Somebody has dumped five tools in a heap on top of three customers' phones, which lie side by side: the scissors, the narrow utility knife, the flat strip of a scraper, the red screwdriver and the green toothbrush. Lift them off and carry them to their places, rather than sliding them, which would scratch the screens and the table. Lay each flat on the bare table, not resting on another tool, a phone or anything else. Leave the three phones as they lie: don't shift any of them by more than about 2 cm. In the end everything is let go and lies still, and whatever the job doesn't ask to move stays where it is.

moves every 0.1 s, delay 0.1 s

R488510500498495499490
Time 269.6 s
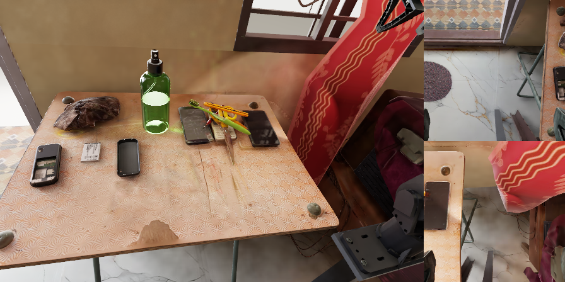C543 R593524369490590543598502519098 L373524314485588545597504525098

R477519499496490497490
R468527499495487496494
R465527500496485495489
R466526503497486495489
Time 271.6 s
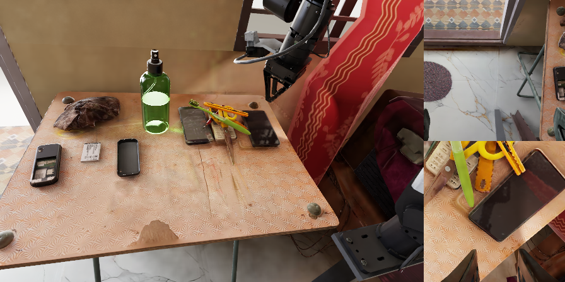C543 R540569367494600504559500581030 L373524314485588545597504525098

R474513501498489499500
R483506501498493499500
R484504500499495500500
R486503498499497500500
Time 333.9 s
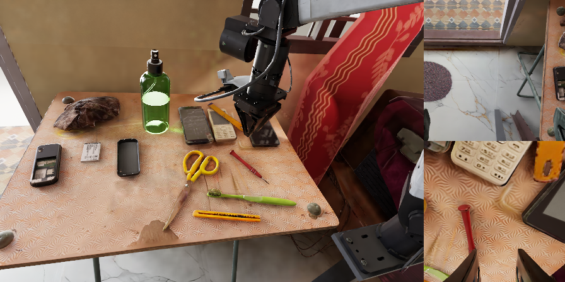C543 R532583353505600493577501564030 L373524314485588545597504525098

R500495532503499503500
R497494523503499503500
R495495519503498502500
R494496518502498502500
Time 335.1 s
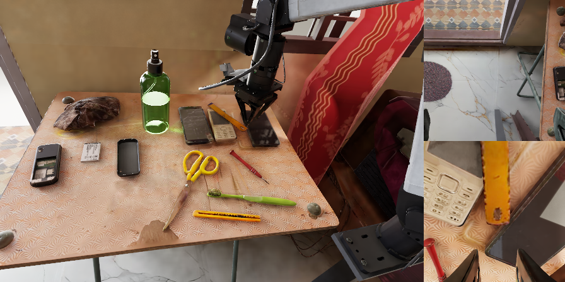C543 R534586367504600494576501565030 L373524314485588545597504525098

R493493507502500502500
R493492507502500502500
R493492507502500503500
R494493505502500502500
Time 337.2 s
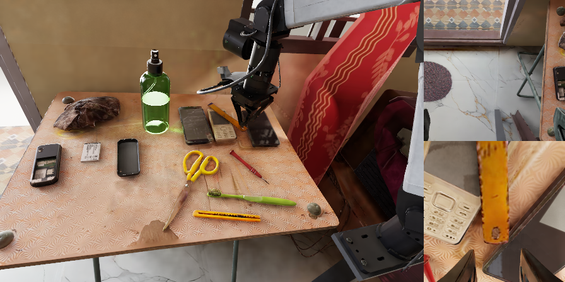C543 R532590369502600496576501566036 L373524314485588545597504525098

R500514498
R500514498
R501514498
R501512497
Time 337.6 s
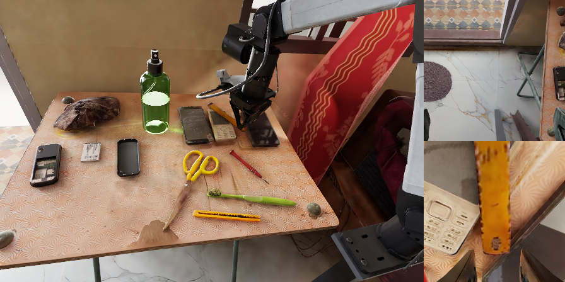C543 R532593370502600497575501566036 L373524314485588545597504525098

R502511497
R501510497
R501509497
R502509496
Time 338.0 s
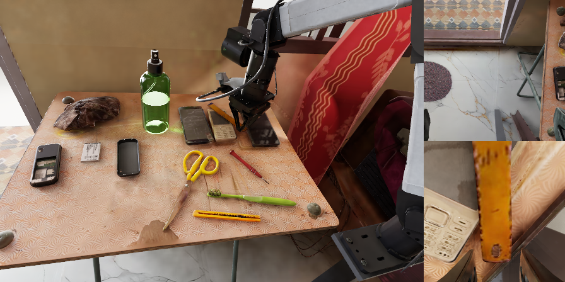C543 R532594370501600497575501566036 L373524314485588545597504525098

R502508496
R502507496
R502506496
R502506496
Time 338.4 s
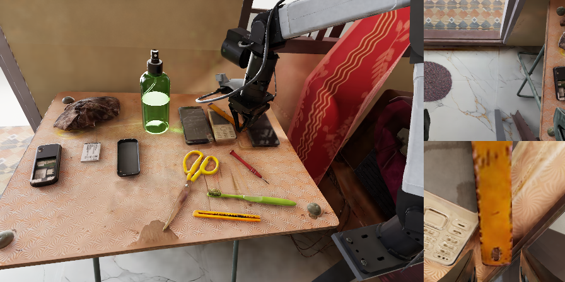C543 R532595370501600497575501566036 L373524314485588545597504525098

R502506496
R502506496
R502506496
R502506496
R502505496
R501503497
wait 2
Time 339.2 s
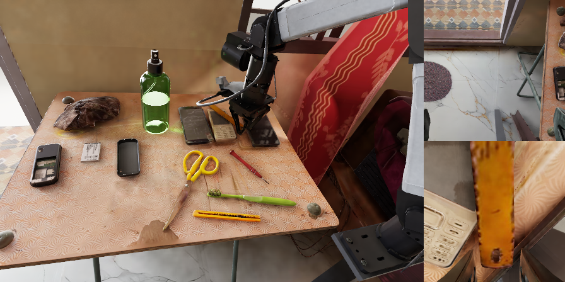C543 R532596369502600496575501566036 L373524314485588545597504525098

hold
R500500500500500500464
R500500500500500500464
R500500500500500500479
R500500500500500500479
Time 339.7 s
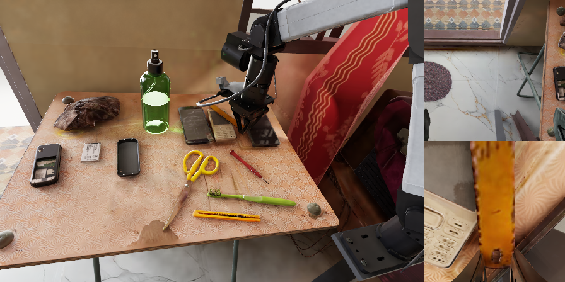C543 R532596369502600496575501566022 L373524314485588545597504525098

R500500500500500500479
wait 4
R500494500
R500488500
R500472500
R500456500
R506446492
R514444482501499501490
R524457468
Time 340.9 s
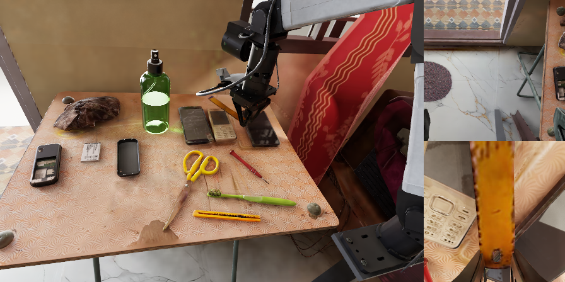C543 R533589369503600495575501566022 L373524314485588545597504525098

R529473461500498500490
R530489457499497500490
R519494469
R515494474502497502490
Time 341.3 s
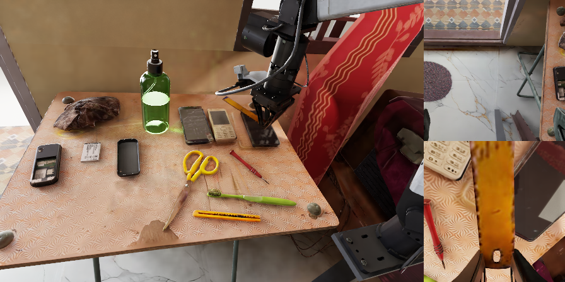C543 R542583357505600494574501567022 L373524314485588545597504525098

R514493475503498504490
R519495467503497503490
R513492476503498504490
R512493477503498504490
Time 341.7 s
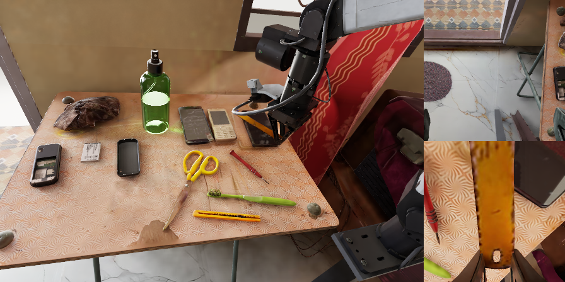C543 R549584347506600493573501569022 L373524314485588545597504525098

R514495476503498504490
R520498467502498503490
R514496475503499503490
R512501477503499503490
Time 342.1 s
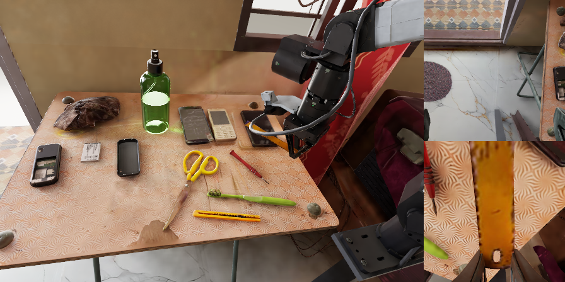C543 R556584338505600494570501571022 L373524314485588545597504525098

R513508477502499503490
R517512473502499502490
R510506482502500503490
R502508492503501504490
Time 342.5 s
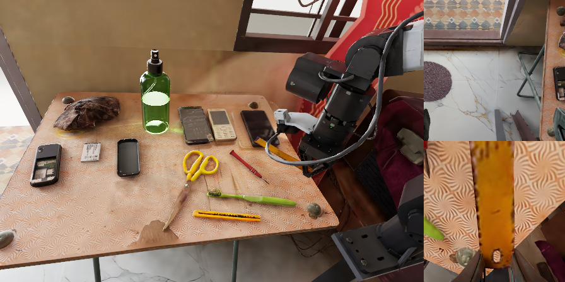C543 R562588329506600494568501573022 L373524314485588545597504525098

R497512499503502504490
R497516498502502503490
R496514499502501503490
R495511501503501504490
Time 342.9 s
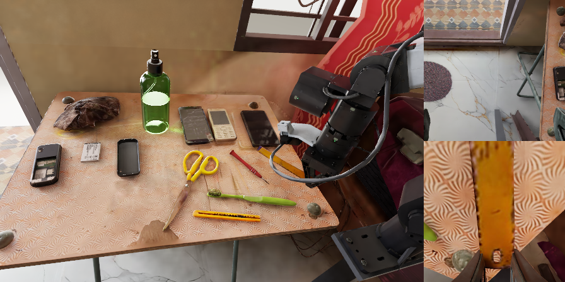C543 R564593326505600494569501573022 L373524314485588545597504525098

R495509501502501503490
R495505501502501503490
R494503502502501503490
R495505502502501503490
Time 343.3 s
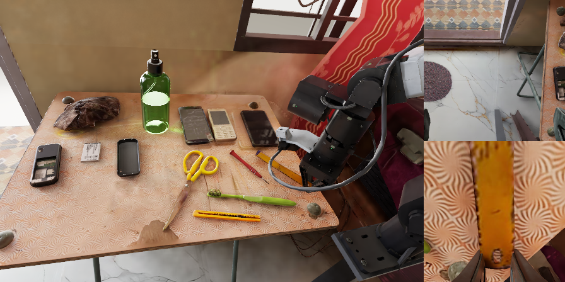C543 R564596326504600495568501573022 L373524314485588545597504525098

R496506501
R497506500
R496504501
R496502501
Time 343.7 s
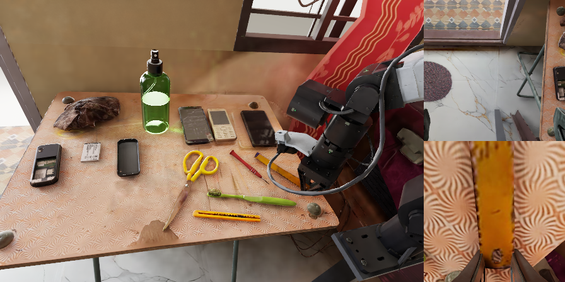C543 R564599326504600496568501573022 L373524314485588545597504525098

R496500501
R496499501
R497498500
R497498500
R497498500
R497499500
R497499501
R497499500500501501514
R497498500500501501514
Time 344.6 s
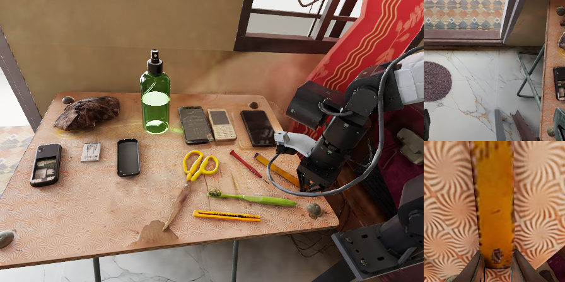C543 R563599326503600496568501573022 L373524314485588545597504525098

R497498500500501501512
R496499499
R496499499
R495499499
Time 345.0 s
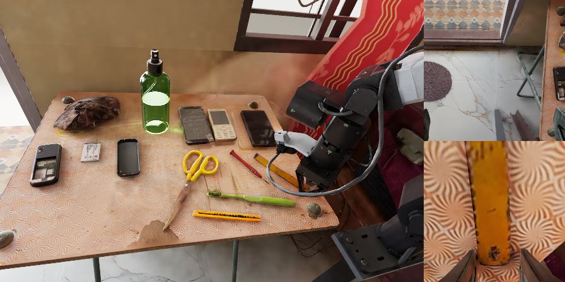C543 R564599327504600497568499573035 L373524314485588545597504525098

R495492499
R496485499
R496463500
R495442502
R497430512500501503510
R503430517499501501510
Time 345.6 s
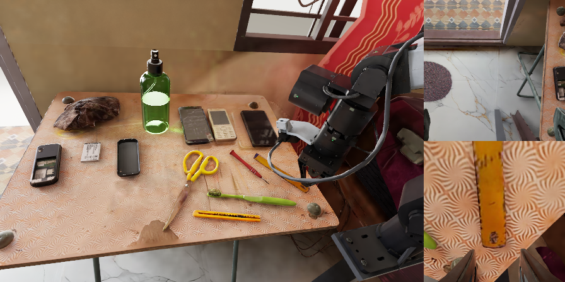C543 R561589329503600499568499573037 L373524314485588545597504525098

R512442526496501498521
R515450533495499497516
R515456538495498497524
R513456541496496498516
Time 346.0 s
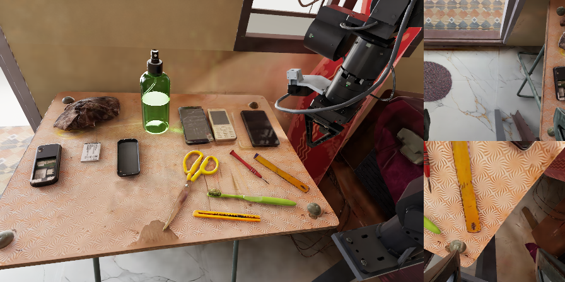C543 R562571342502600500571499570063 L373524314485588545597504525098

R509468524497496500508
R506481507497496500500
R505492492496496500500
R503494492497498500500
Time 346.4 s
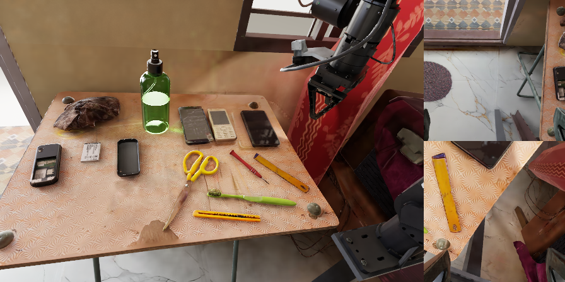C543 R565563352503600498570499571075 L373524314485588545597504525098

R500494495
R499494496
R499494497
R499494497
R499494497
R499494497
R499494497
R499494498
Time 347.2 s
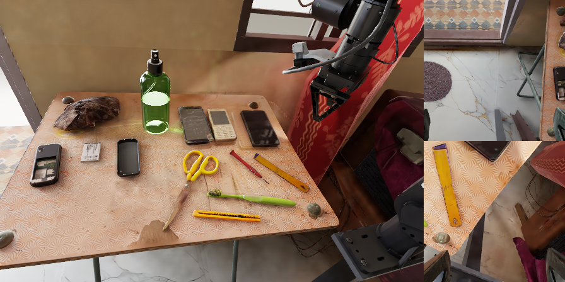C543 R566563350504600496569500572075 L373524314485588545597504525098

R498495499
R498495499
R498496499
R499496500
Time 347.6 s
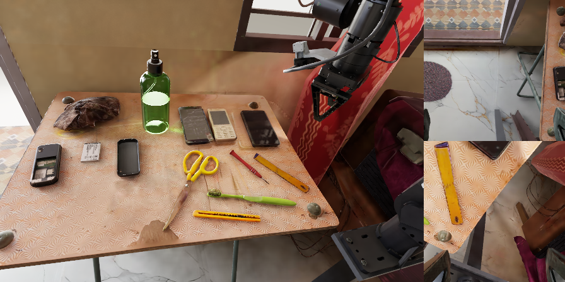C543 R565562350504600496569501572075 L373524314485588545597504525098

R499496500
R498496500
R498496500
R498496501
R498496501
R498496501
R498497500
R498497500
R499497500
R499497500
R499497500
R499497500
R499497500
R499497500
R499497500
R499497500
R500498500
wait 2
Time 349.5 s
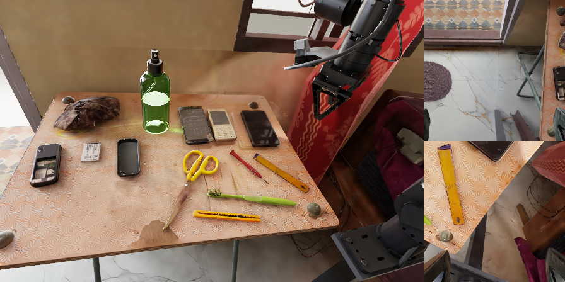C543 R565562350503600496569501572075 L373524314485588545597504525098

done
